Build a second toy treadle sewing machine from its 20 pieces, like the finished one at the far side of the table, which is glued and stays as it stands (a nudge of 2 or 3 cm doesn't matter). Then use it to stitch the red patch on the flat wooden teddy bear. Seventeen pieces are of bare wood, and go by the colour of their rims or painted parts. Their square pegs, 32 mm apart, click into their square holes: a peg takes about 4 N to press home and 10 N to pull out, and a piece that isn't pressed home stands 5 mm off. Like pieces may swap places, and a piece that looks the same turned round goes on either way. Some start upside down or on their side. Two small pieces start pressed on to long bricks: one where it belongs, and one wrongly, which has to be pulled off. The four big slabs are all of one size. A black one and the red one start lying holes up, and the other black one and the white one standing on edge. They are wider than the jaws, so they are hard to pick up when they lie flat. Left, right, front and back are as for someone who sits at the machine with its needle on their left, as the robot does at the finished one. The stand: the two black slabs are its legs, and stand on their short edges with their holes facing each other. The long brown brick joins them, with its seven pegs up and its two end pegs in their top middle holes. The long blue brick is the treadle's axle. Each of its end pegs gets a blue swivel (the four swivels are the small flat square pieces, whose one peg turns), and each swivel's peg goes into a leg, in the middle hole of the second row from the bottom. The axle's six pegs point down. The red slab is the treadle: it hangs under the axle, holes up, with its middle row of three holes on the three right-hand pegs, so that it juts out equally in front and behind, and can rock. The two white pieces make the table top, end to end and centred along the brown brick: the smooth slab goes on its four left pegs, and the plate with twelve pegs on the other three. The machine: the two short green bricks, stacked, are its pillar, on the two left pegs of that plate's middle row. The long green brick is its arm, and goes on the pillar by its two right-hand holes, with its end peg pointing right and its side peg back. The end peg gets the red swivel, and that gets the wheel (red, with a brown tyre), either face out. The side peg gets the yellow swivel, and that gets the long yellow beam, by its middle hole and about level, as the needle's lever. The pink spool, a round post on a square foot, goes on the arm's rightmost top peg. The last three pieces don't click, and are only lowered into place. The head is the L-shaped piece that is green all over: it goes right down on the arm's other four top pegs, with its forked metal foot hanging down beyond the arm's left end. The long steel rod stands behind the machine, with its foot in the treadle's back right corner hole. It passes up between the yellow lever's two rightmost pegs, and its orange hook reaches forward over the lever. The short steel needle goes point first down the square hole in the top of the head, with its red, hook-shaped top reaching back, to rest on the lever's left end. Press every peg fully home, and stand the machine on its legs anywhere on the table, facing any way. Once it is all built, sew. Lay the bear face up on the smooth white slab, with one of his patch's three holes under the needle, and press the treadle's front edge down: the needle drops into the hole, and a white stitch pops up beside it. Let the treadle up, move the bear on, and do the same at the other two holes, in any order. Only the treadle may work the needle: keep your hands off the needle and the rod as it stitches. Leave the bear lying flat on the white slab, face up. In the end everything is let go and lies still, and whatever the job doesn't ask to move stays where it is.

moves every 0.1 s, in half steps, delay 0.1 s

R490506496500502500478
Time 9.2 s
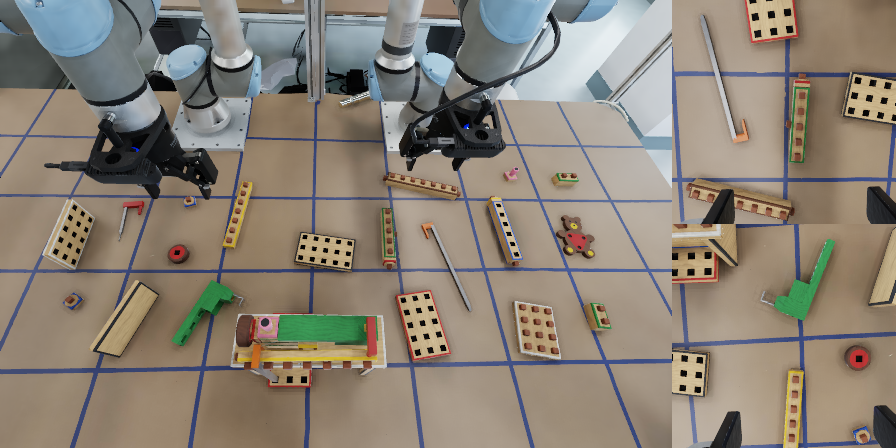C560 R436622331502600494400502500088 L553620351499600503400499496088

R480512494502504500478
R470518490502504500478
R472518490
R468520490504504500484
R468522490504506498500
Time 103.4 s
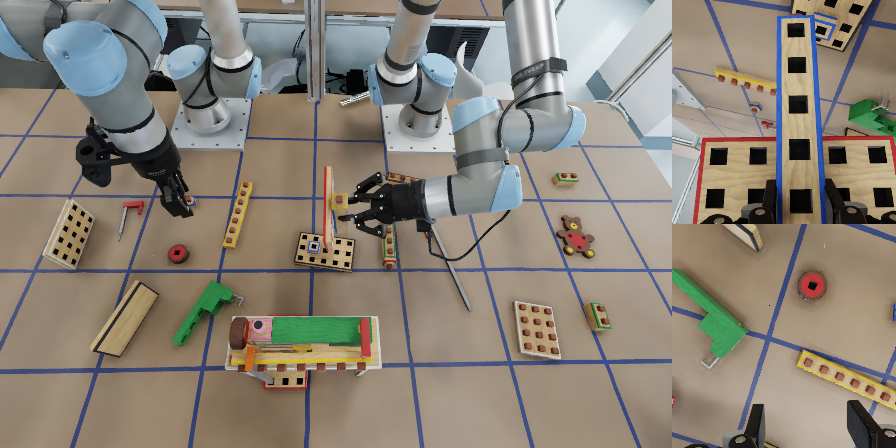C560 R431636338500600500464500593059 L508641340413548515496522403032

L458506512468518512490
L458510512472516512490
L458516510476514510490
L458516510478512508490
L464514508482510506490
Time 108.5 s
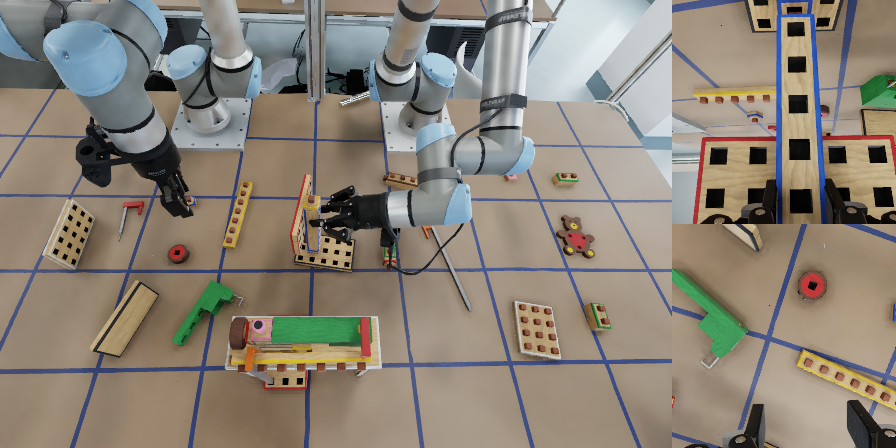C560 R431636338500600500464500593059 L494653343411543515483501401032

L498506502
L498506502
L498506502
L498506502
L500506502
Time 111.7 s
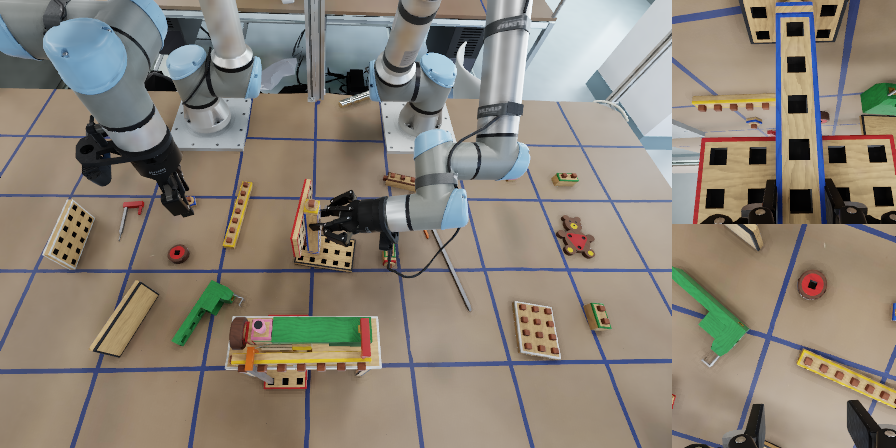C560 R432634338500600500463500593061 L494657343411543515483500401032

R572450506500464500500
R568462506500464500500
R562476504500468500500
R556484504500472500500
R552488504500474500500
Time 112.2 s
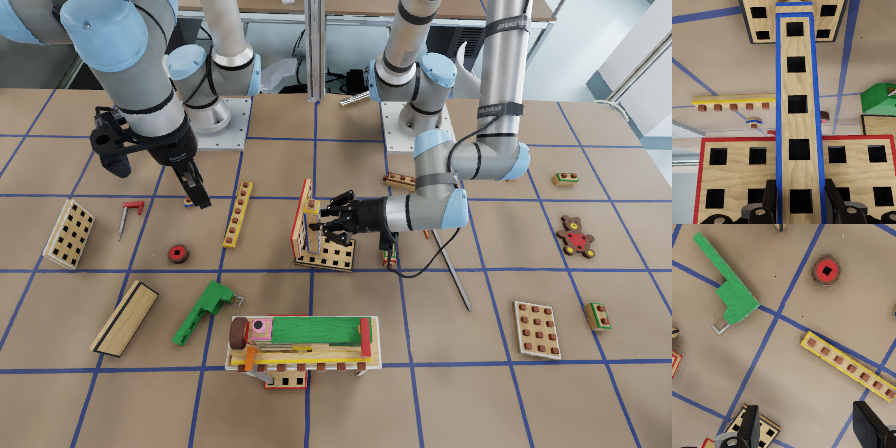C560 R441628338500600500449500586066 L494657343411543515483500401032

R546492504500478500500
R544494504500478500500
R544494504500478500500
R546496504500478500500
R548496504500476500500
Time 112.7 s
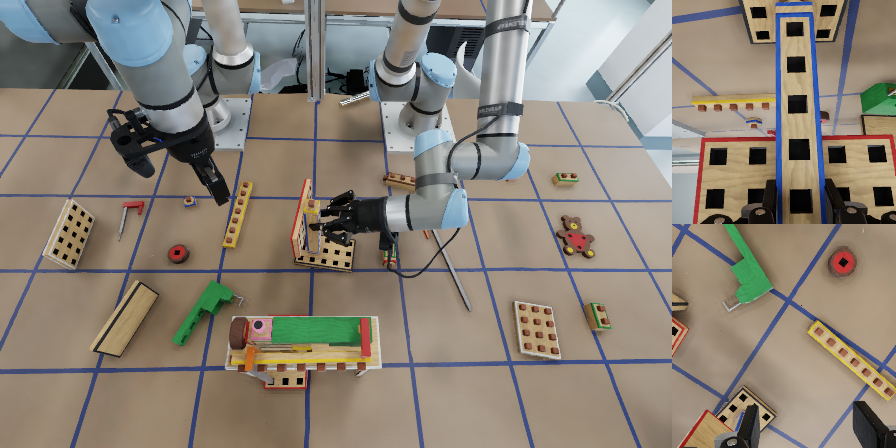C560 R449626339500600500438500579066 L494657343411543515483500401032

R550496504500476500500
R544498502500478500500
R544498502500478500500
R544498504500478500500
R546498504500478500500
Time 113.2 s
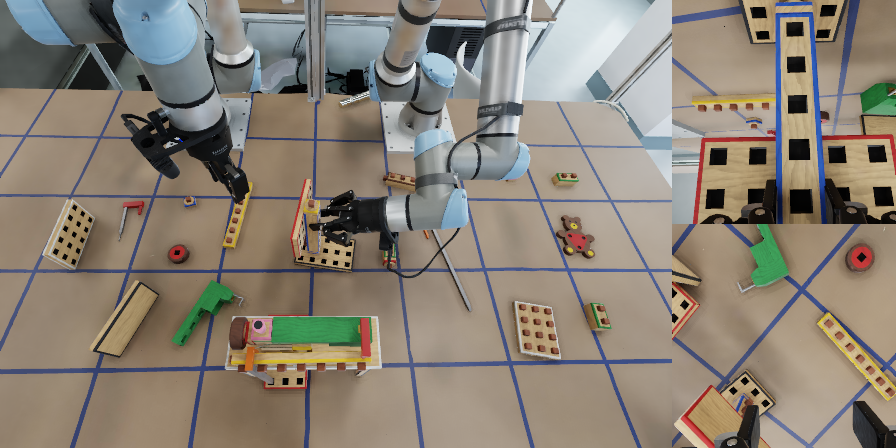C560 R456626340500600500430500571066 L494657343411543515483500401032

R548498504500478500500
R550498504500476500500
R544498504500478500500
R544498504500478500500
R544498504500478500500
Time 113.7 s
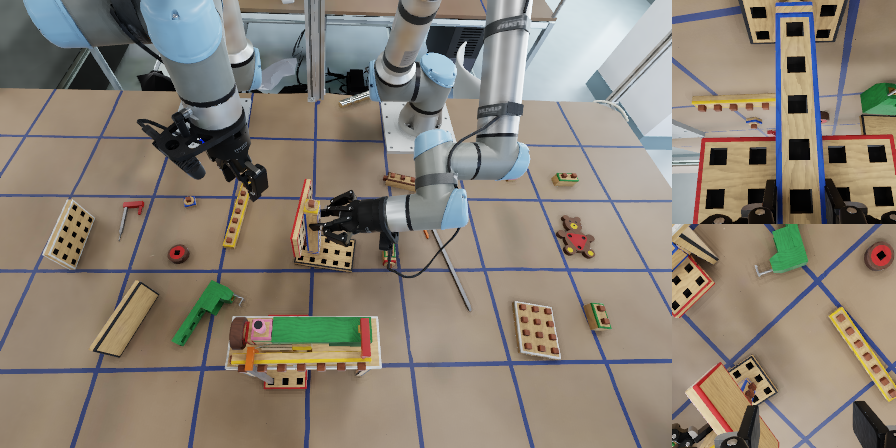C560 R463626340500600500422500562066 L494657343411543515483500401032

R546498504500478502500
R548496504500478502500
R550496504500476502500
R544498502500478500500
R544498502500478500500
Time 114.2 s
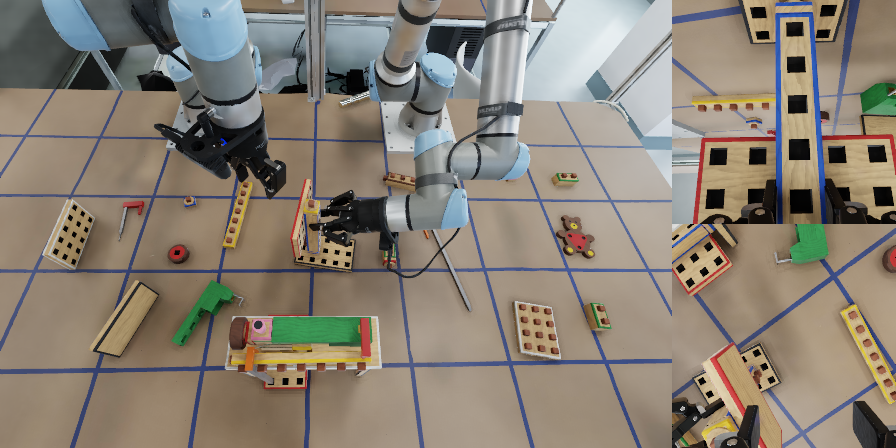C560 R470625341500600500415500553066 L494657343411543515483500401032

R546498504500478500500
R548498504500478500500
R550498504500476500500
R550498504500476500500
R544498504500478500500
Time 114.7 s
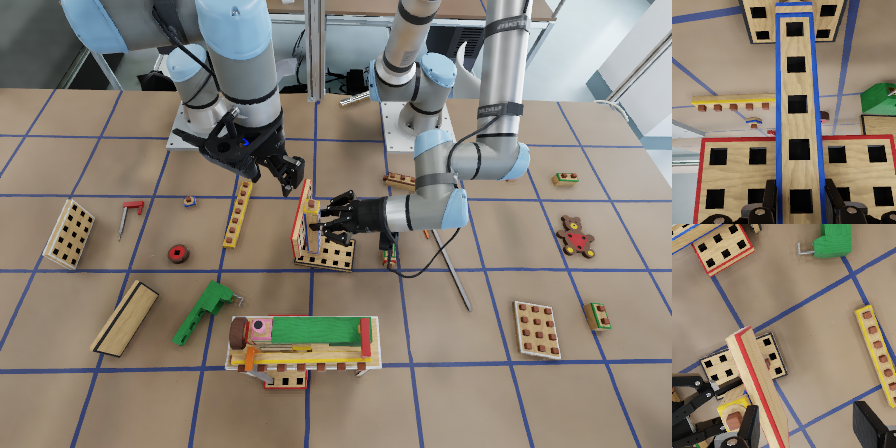C560 R477625341500600500409500542066 L494657343411543515483500401032

R544498504500478500500
R544500504500478500500
R544500504500478500500
R544500504500480500500
R542502504500480500500
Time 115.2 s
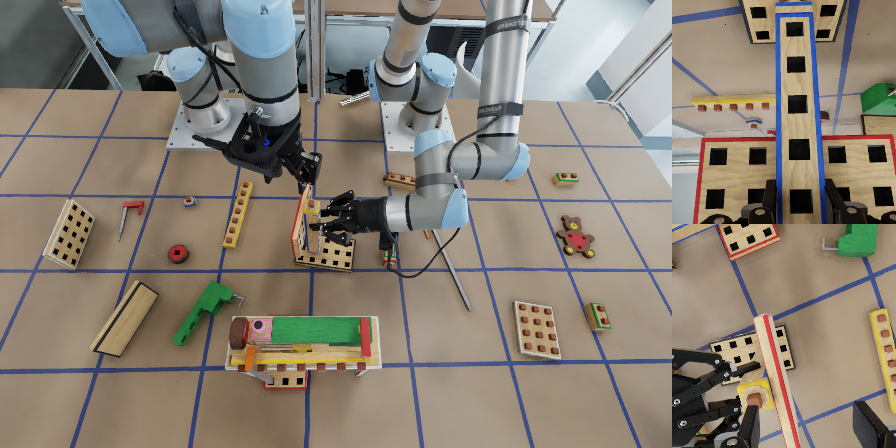C560 R483625342500600500405500532066 L494657343411543515483500401032

R538502502502482500500
R536502502502484500500
R530506502500486500500
R526508502500488500500
R522512502500490500500
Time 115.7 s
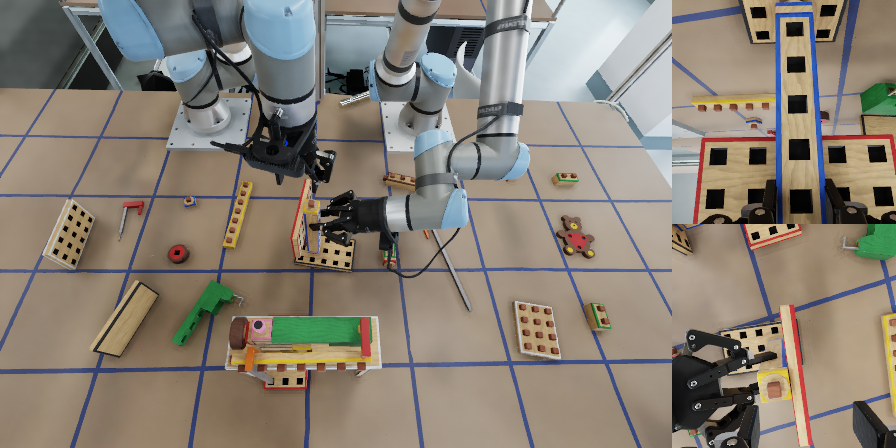C560 R488625342500600500403500524066 L494657343411543515483500401032

R520512502500492500500
R518512500500492500500
R516512500500494500500
R514512500
R512512500500496500500
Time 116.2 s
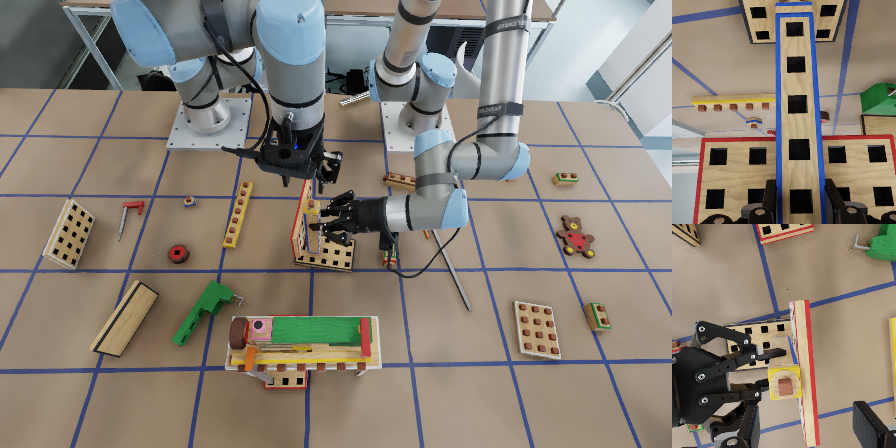C560 R491627342500600500402500520066 L494657343411543515483500401032

R510510500
R510510500500496500500
R508510502
R508510502
R508508502500496500500
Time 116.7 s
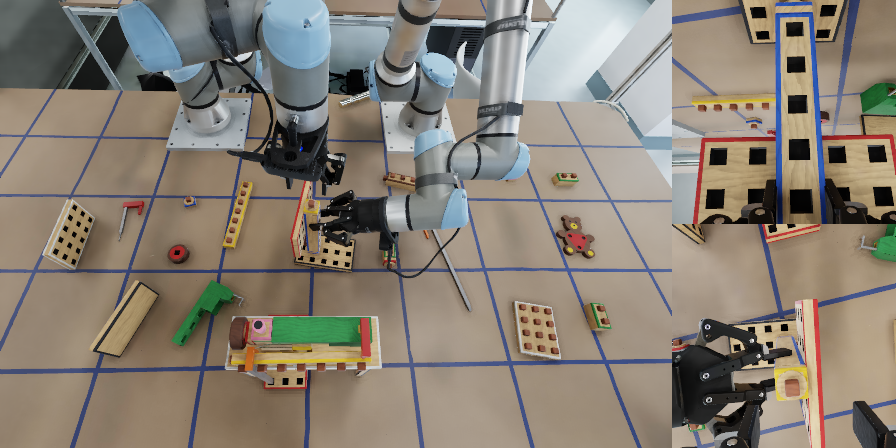C560 R492628342500600500402500518066 L494657343411543515483500401032

R508508502
R506508500
R506508500500496500500
R506508500
R506508500
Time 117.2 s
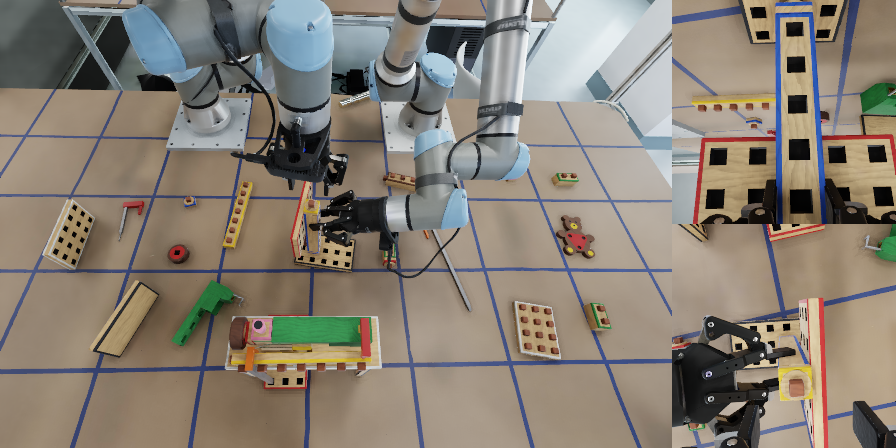C560 R493629342500600500401500517066 L494657343411543515483500401032

R506508502
R508508502500496500500
R506508502
R506508500
R504506500
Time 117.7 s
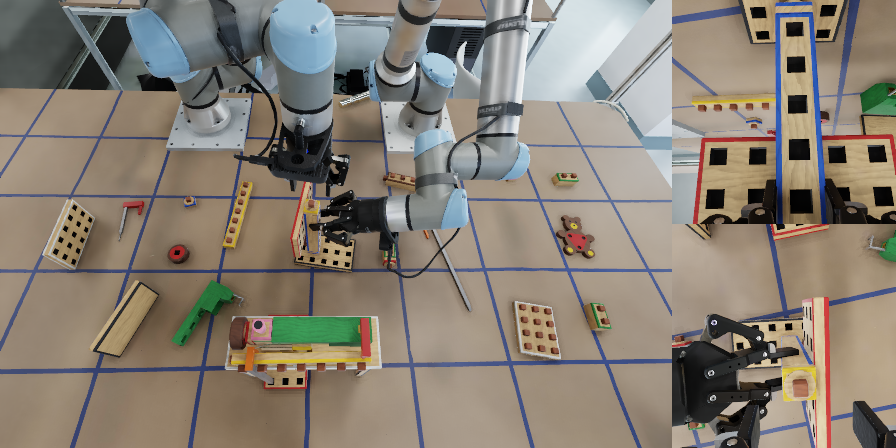C560 R494629343500600500401500515066 L494657343411543515483500401032

R502504500
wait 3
R500514500
R498522500
R496530498
R496528498
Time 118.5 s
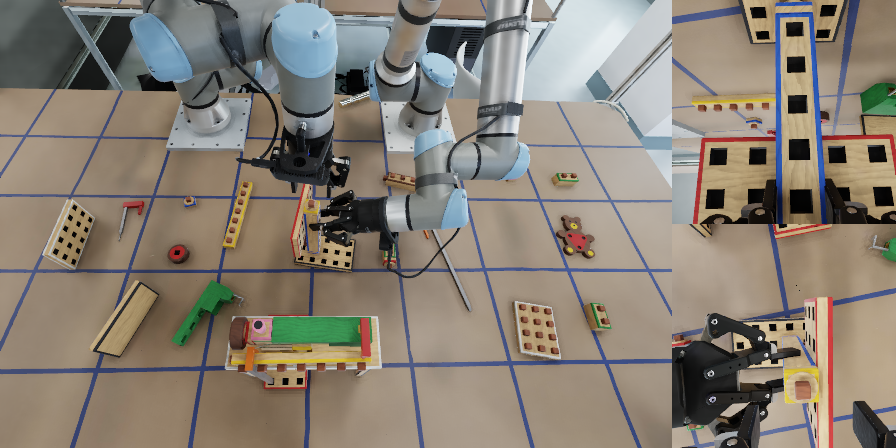C560 R494632343500600500401500515066 L494657343411543515483500401032

R496528498
R498528498
R498526498
R498524498
R498524498
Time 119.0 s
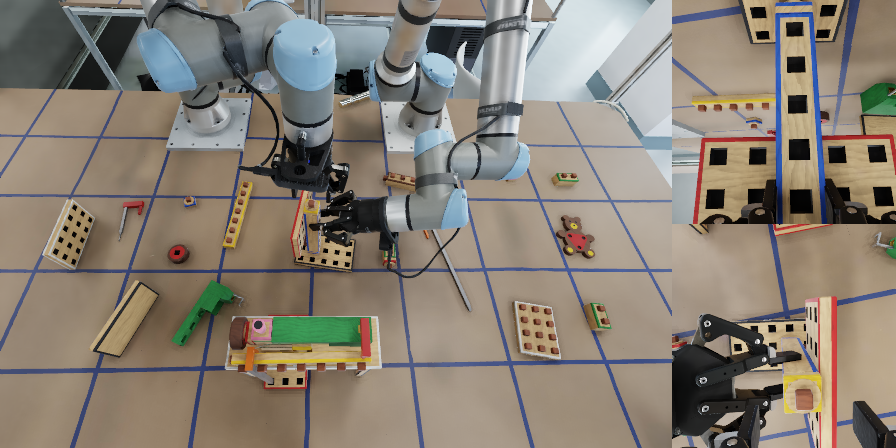C560 R494636343500600500401500514066 L494657343411543515483500401032

R498522498
R498520498
R498518500
R498516500
R498514500
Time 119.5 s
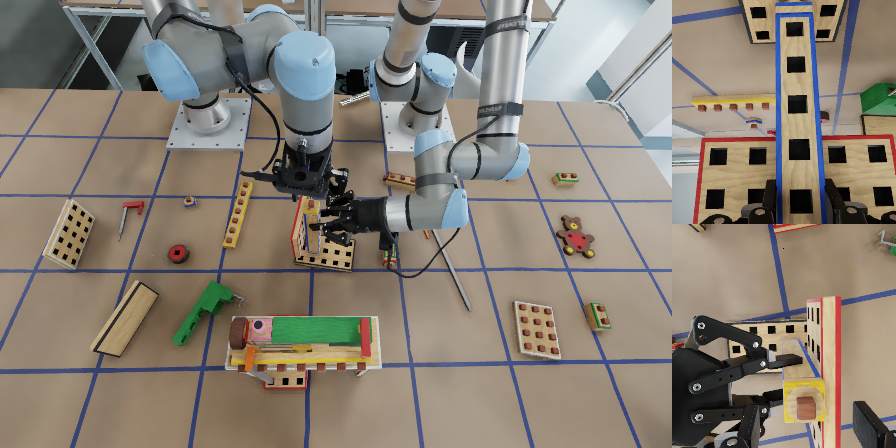C560 R494639342500600500401500514066 L494657343411543515483500401032

R498512498
R498510498
R498510498
R498510498
R498508498
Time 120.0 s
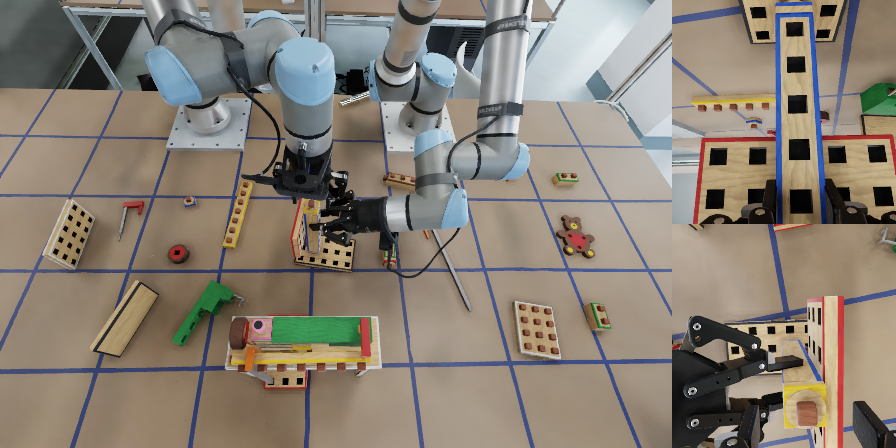C560 R494641342500600500401500514066 L494657343411543515483500401032

R498508500
R498508500
R498508500
R500508498
R500508498
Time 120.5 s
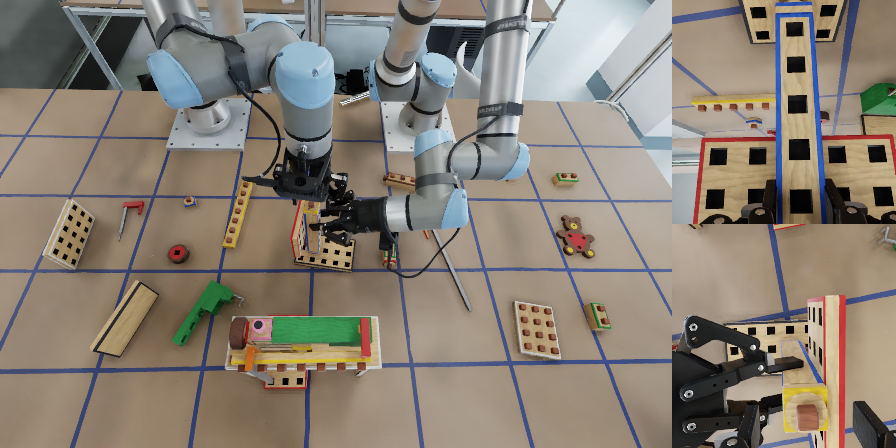C560 R494642343500600500401500514066 L494657343411543515483500401032

R500508498
R498508498
R498508500
R498506500
R498504500
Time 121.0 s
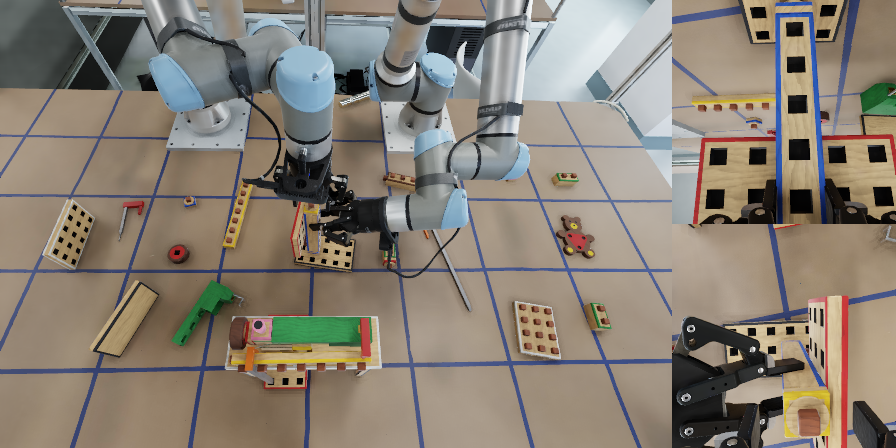C560 R494643342500600500401500514066 L494657343411543515483500401032

hold
R498500498500500500460
R500500498500500500460
R500500498500500500460
hold
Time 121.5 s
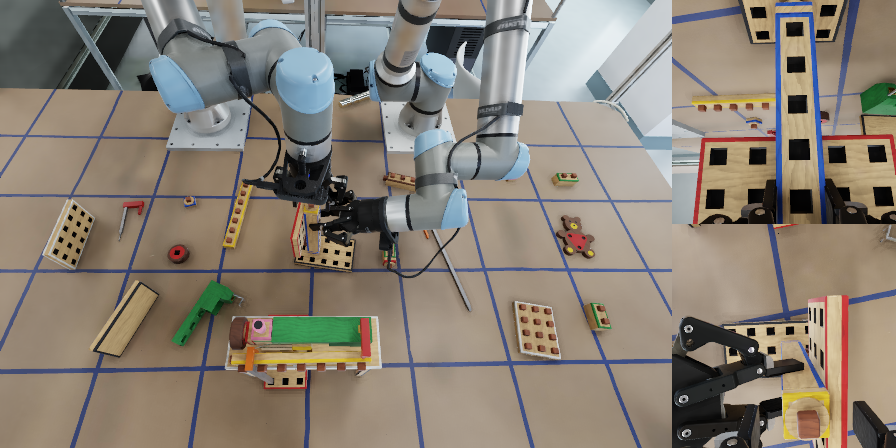C560 R494644342500600500401500514062 L494657343411543515483500401032

R500498500500500500460
R500498500500500500460
R500498500500500500469
R500498500500500500469
R500498500500500500469
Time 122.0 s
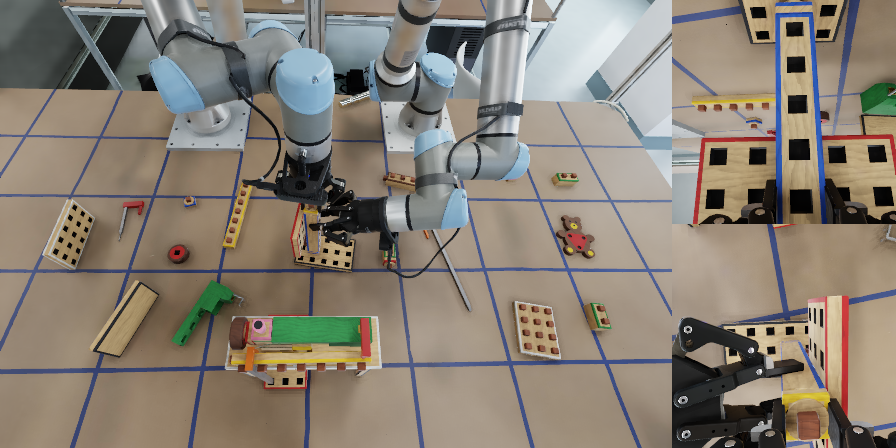C560 R494644342500600500401500514031 L494657343411543515483500401032

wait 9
R500496500
R500494500
R500492500
R500490500
R500492500
R500492500
R500490500
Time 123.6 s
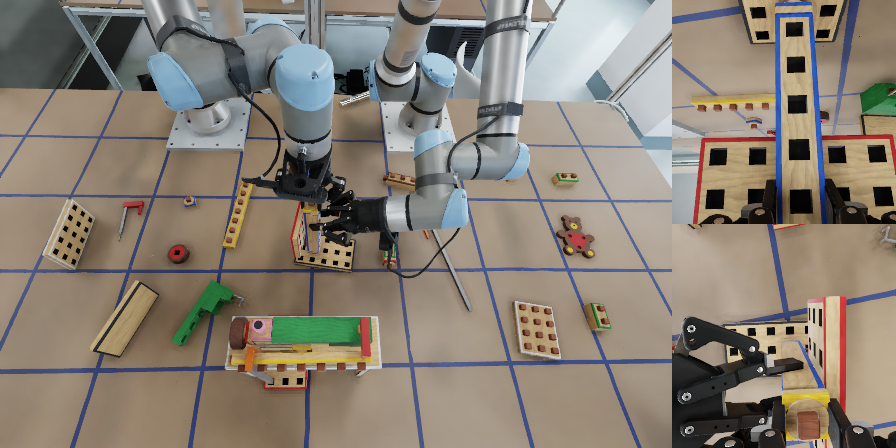C560 R494642342500600500401500514031 L494657343411543515483500401033

R500484500
R500482500
R500476500
R500474502
R500480502
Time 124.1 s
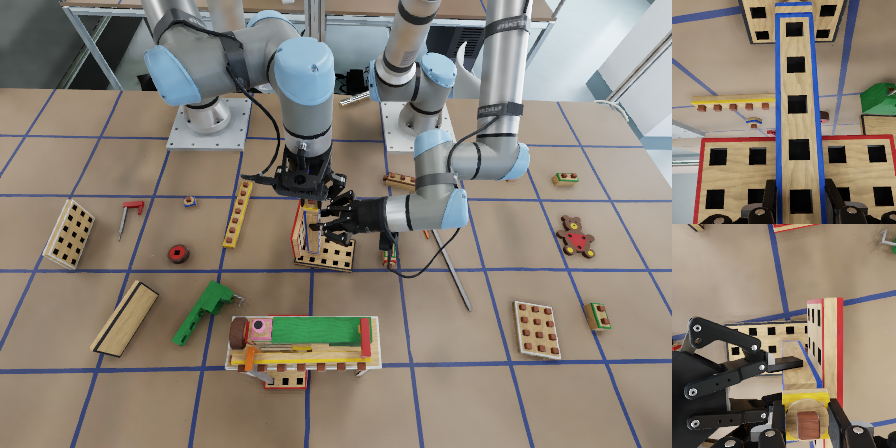C560 R494639342500600500401500514031 L494657343411543515483500401033

R500486502
R500494502
hold
hold
hold
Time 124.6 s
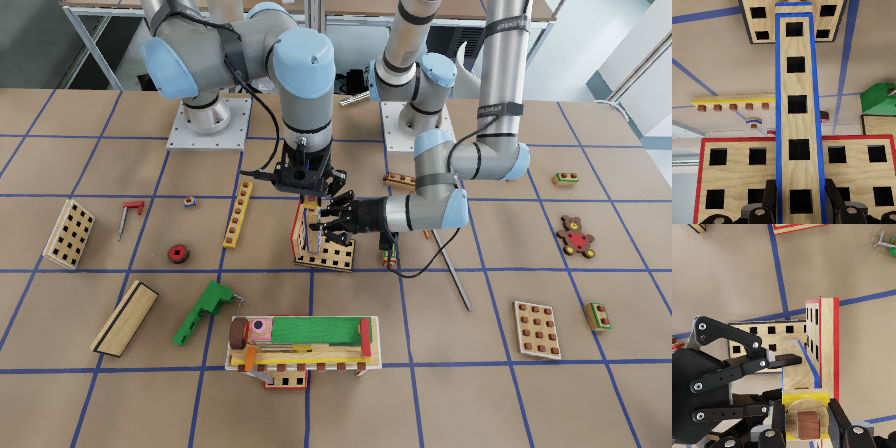C560 R494638342500600500401500514031 L494657343411543515483500401033

hold
L500502502502500502526
L500502502502500502526
L500502502502500502526
L500502502502500500526
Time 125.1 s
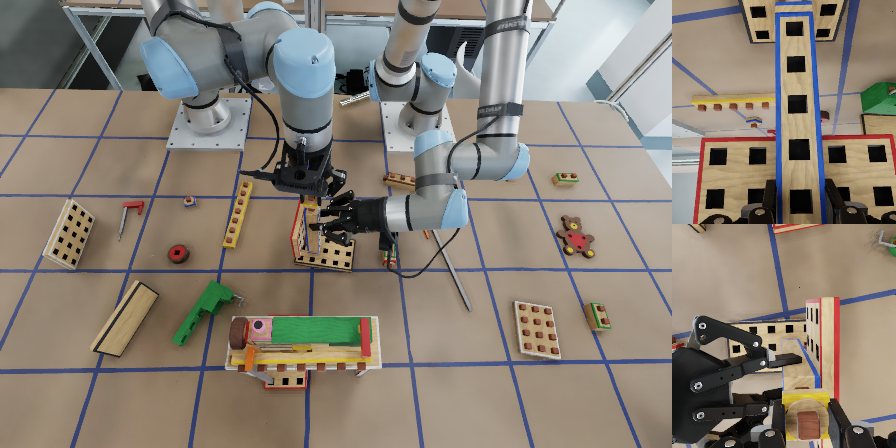C560 R494638342500600500401500515031 L494657343411543515483500401035

L500500500500500500522
L500500500500498500507
hold
hold
hold
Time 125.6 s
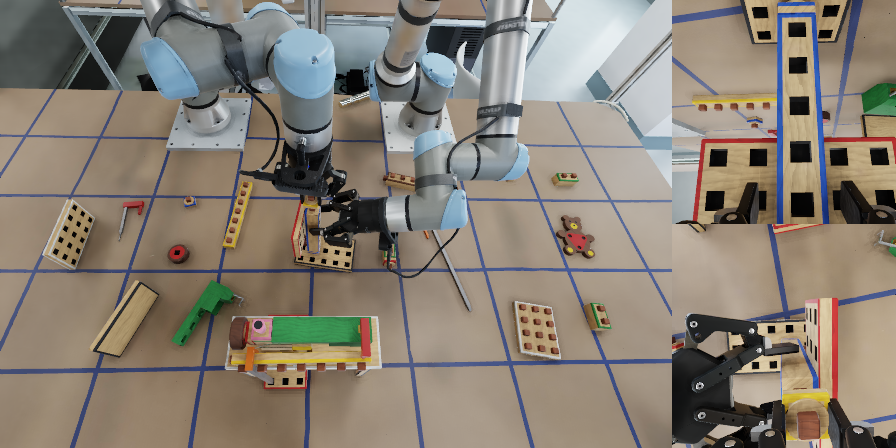C560 R494638342500600500401500514031 L493658344411543515483501401059

hold
hold
hold
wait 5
L512494498
L522490496
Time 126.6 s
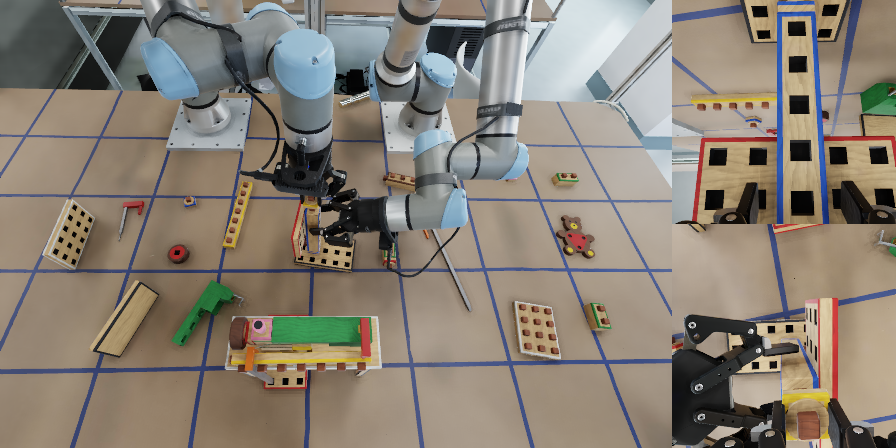C560 R494638342500600500401500514031 L494658344411543515484501401059

L532484494
L528486494
L532486494510496498500
L534484494522490496500
L530486494536484494500
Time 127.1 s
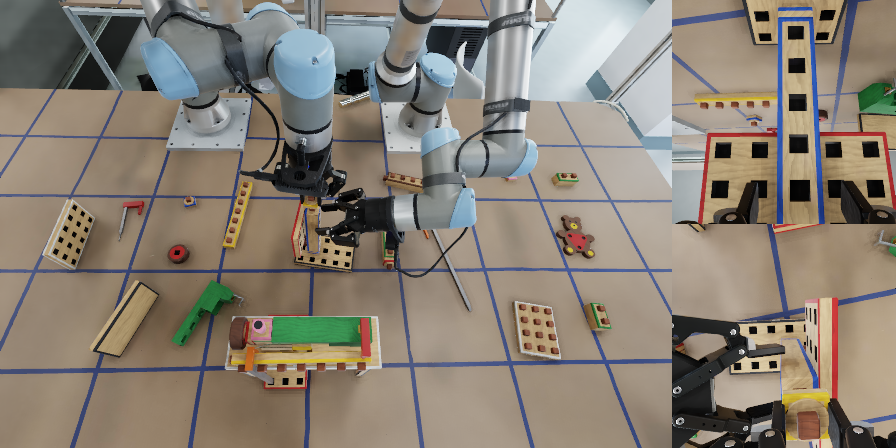C560 R494638342500600500401500514031 L498656343411543515485503401059

L528486496546478492500
L524488496552474490500
L522490496556472490500
L520490496558470488500
L518492496558470488500
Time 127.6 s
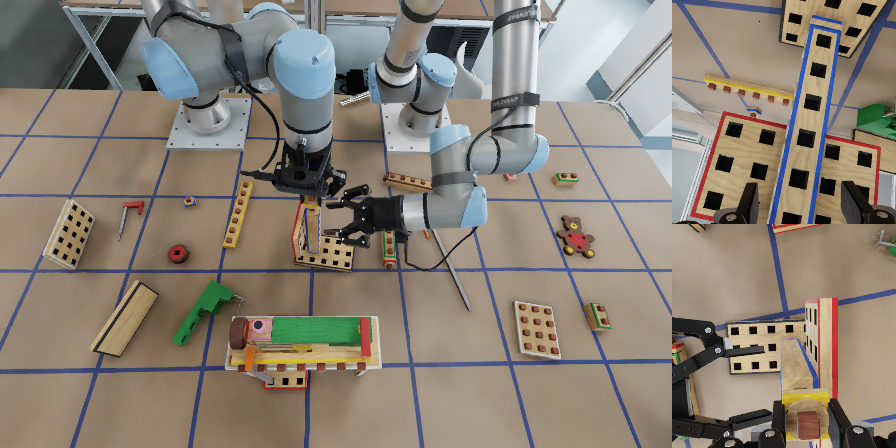C560 R494638342500600500401500514031 L502654342411543515497528404059

L518492498558470488500
L518492498558470490500
L518492498558470490500
L518492496560470490500
L518492496560470490500
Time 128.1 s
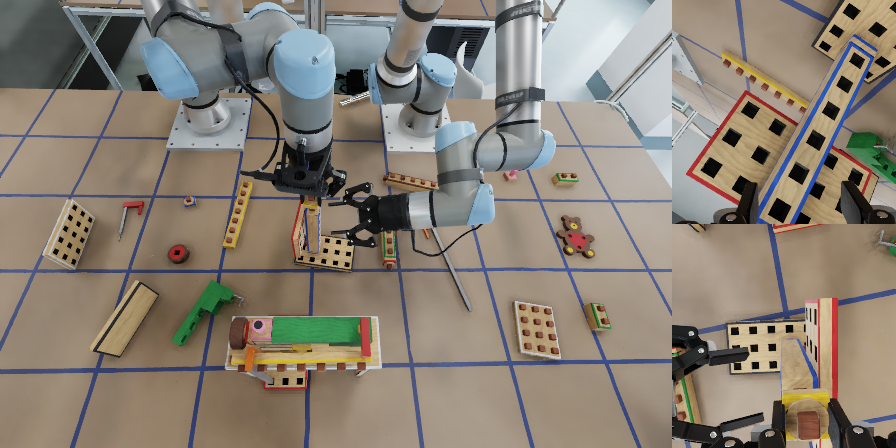C560 R494638342500600500401500514031 L504652342411544514514555418059

L518492496560470490500
L518492496560470490500
L518492496558470490500
L518492496558470490500
L518492496558470490500
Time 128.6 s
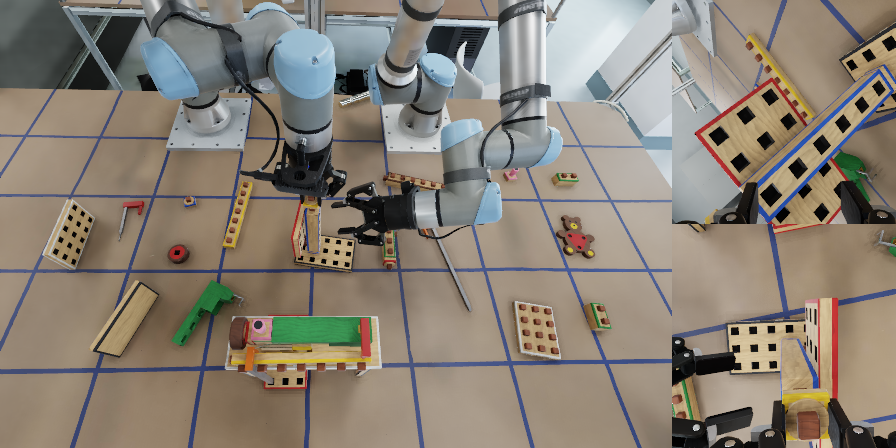C560 R494638342500600500401500514031 L507651341411544514529576442059

L518492498558470490500
L518492498558470490500
L520492498560470490500
L520492496560470490500
L520492496560470490500
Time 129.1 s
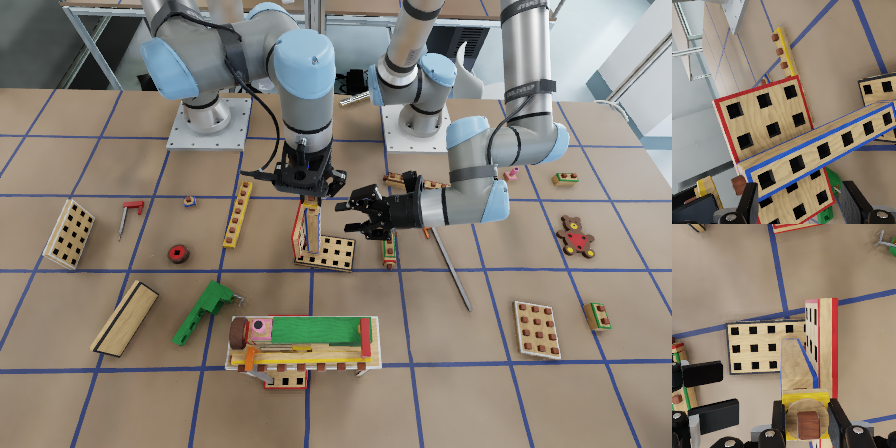C560 R494638342500600500401500514031 L510650341411544513540588473059

L518492496558470490500
L518492496558470490500
L518492498556470490500
L514494498544476492500
L514494498542478492500
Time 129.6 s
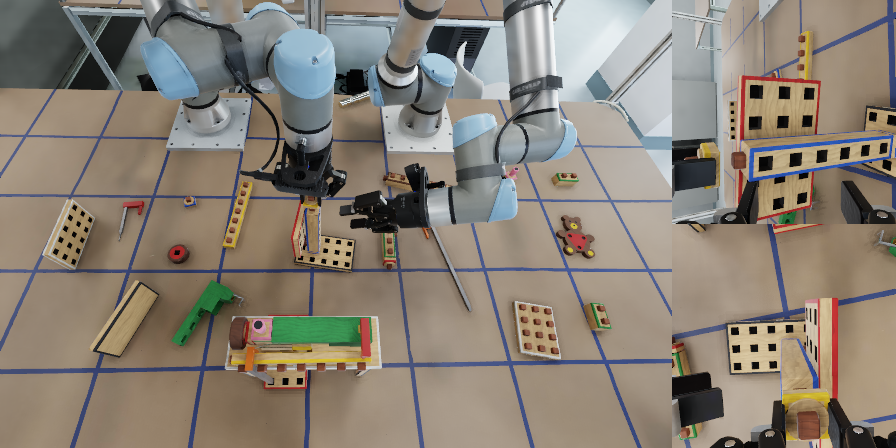C560 R494638342500600500401500514031 L512649340412545513546589506059

L512494498540480494500
L512496498538480494500
L512496498536482494500
L512496498534482494500
L512496498532484494500
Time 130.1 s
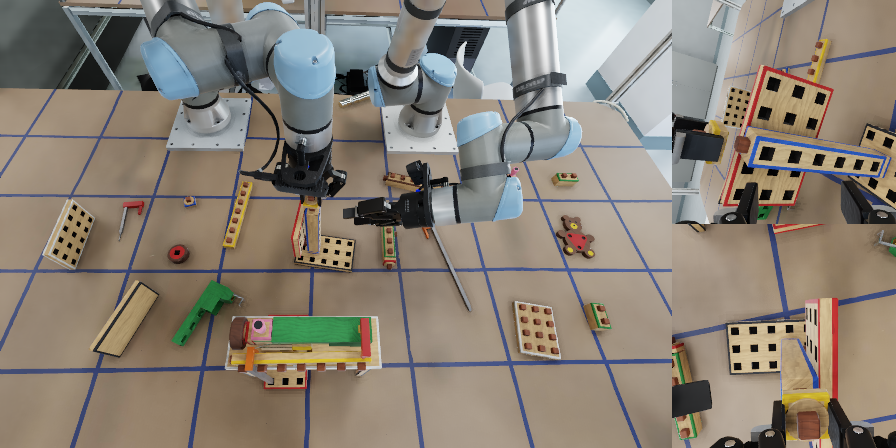C560 R494638342500600500401500514031 L514648340412545513547584528059

L510496500530484494500
L510496500528486496500
L508498500526486496500
L508498500526486496500
L508498498524486496500
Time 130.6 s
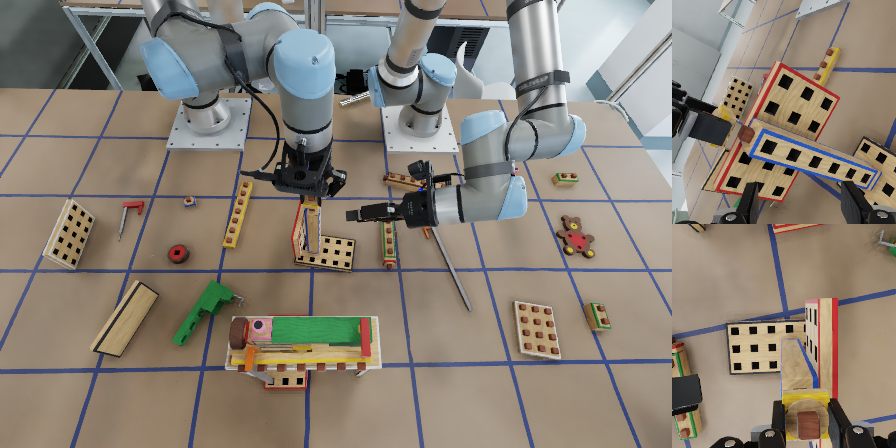C560 R494638342500600500401500514031 L515647340412545513546577544059

L508498498524488496500
L508498498522488496500
L508498500524488496500
L508498500524488496500
L508498500524488496500
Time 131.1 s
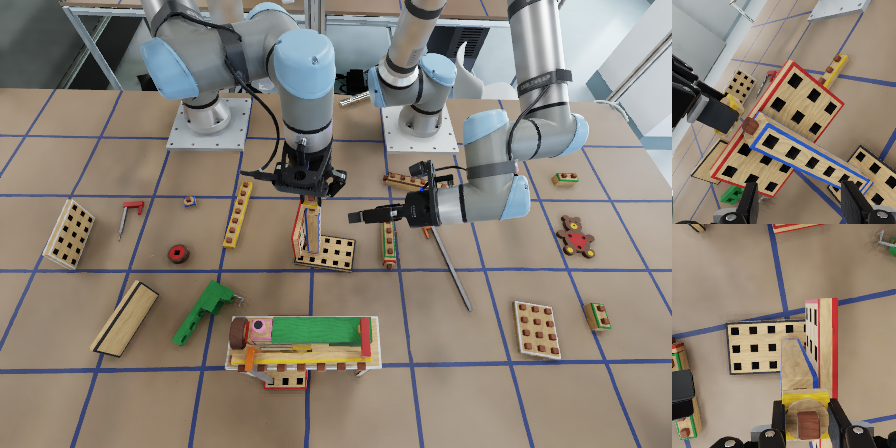C560 R494638342500600500401500514031 L516647340412546513544570556059

L508498500524488496500
L506498500518490496500
L504498500512494498500
L504498500506496498500
hold
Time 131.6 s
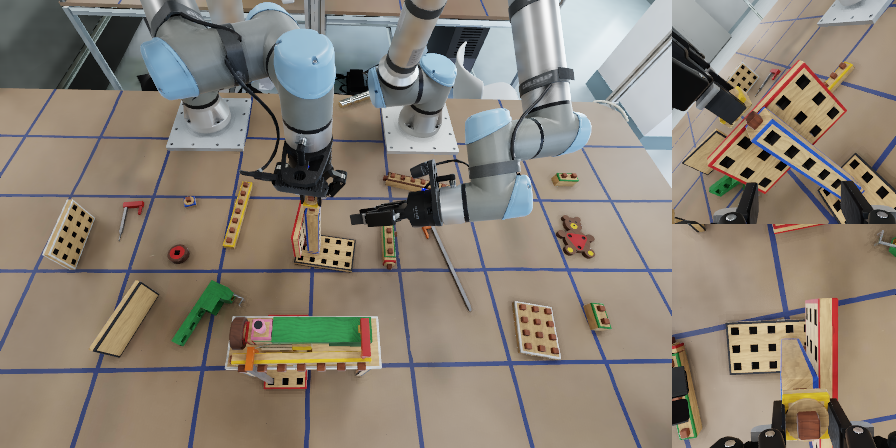C560 R494638342500600500401500514031 L517647340412546513543564564059

L506498498516492498500
L510498498528484496500
L514498498542478494500
L516496498550474492500
L518496498554472492500
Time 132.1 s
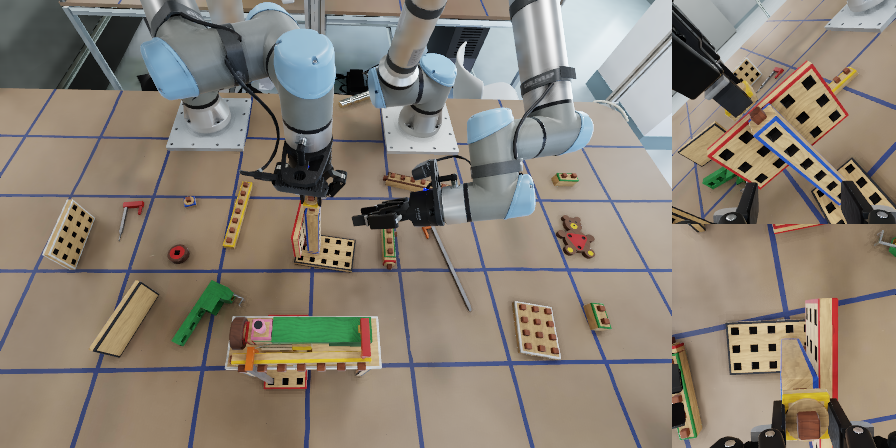C560 R494638342500600500401500514031 L518647340412546513540556573059

L520496500556470492500
L520496500558470490500
L520494500558470490500
L520494500558470490500
L520496500558470492500
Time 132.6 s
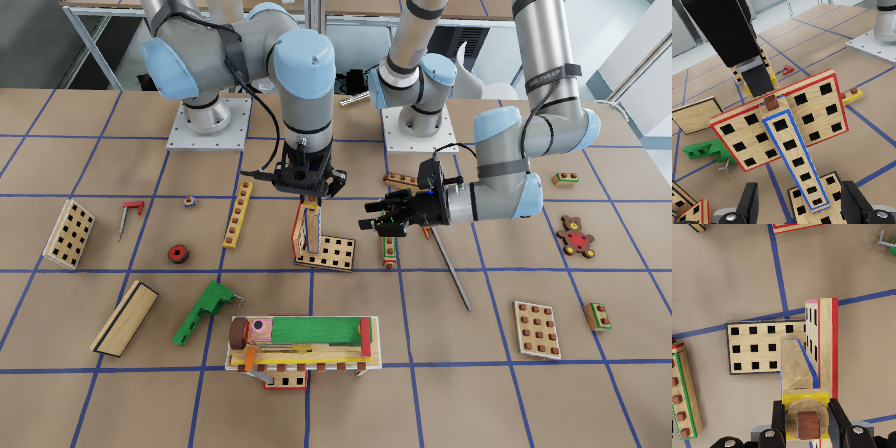C560 R494638342500600500401500514031 L521646339412547513528527592059

L520496500558470492500
L520496500560468492500
L520496500560468492500
L520496500560468492500
L520496500558470490500
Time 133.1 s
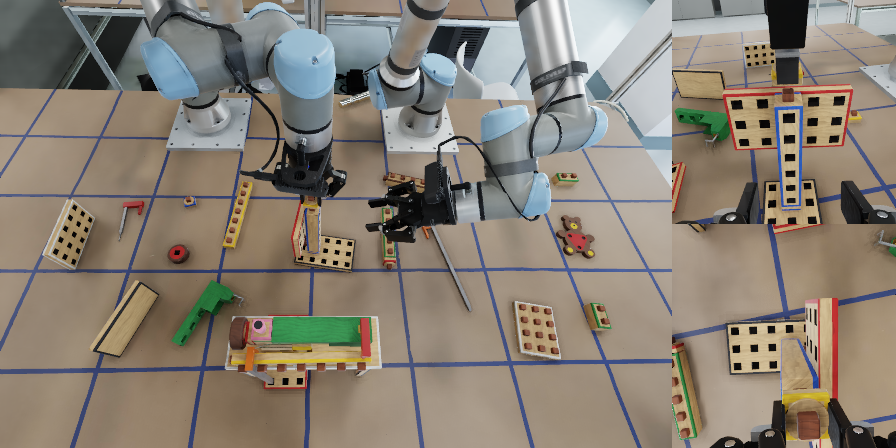C560 R494638342500600500401500514031 L524645339412546513512496599059

L520496500558470490500
L520498500558470490500
L520498500558470492500
L520498500558470492500
L520498500558470492500
